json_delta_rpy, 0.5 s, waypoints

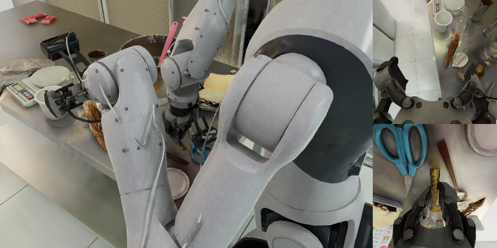R 310 56 42, 12 -2 -99, 35 94 2, 14. L 458 246 247, 82 -12 -56, -14 -99 0, 121. Camera -102 600 677, 43 -62 -65, -82 -57 0

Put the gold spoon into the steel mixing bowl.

{"right": {"position": {"x": -14.3, "y": -9.5, "z": 164.6}, "rotation": {"roll": 10.0, "pitch": 3.1, "yaw": -32.1}, "grip": 0.00}}
